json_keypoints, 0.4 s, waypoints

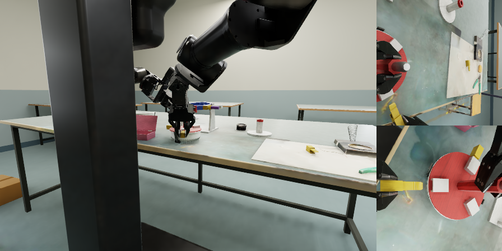R 116 -109 60, 45 21 -87, 42 -91 0, 16. L 246 -45 122, 8 -82 -57, -100 -9 0, 20. Camera -479 -451 212, 87 47 -18, 47 -88 0
{"right": {"points": [61.3, -134.0, 164.2, 108.1, -92.3, 60.3, 123.2, -124.8, 60.2]}, "left": {"points": [236.6, 53.1, 190.2, 225.9, -46.8, 121.6, 266.1, -43.0, 121.7]}}

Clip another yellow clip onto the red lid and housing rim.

{"right": {"points": [64.8, -130.0, 161.0, 115.1, -95.6, 57.2, 123.5, -113.8, 57.1]}, "left": {"points": [236.6, 53.3, 190.3, 236.0, -45.6, 121.6, 256.0, -43.8, 121.7]}}
